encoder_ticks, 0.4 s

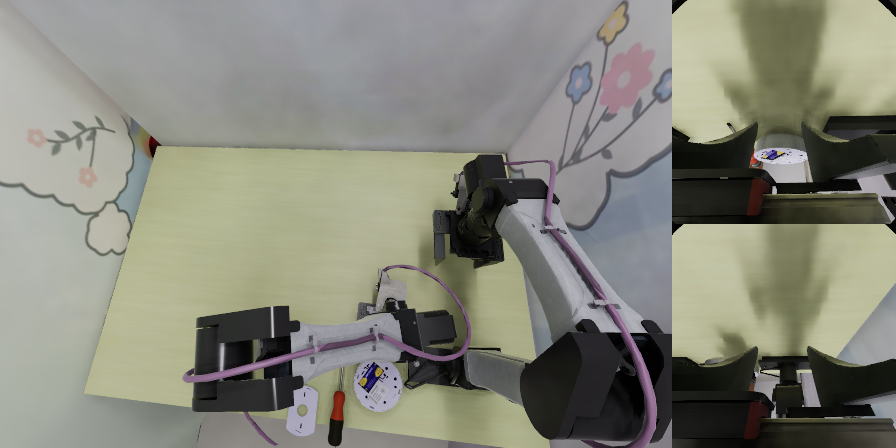R joints 5 89 63 -65 1 4, 222 -212 96, -1 -1 -100, 1 -100 1, 80. L joints -79 105 61 -48 -1 -76, 27 -61 14, 1 3 -100, -4 -100 -3, 71. Camera 64 9 736, 32 8 -94, 10 -99 -5
2101,3061,2768,1308,2056,2097,80,1155,3237,2744,1501,2040,1183,71

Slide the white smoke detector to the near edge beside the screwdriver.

2101,3061,2768,1308,2056,2097,80,1078,3207,2730,1495,2032,1093,70
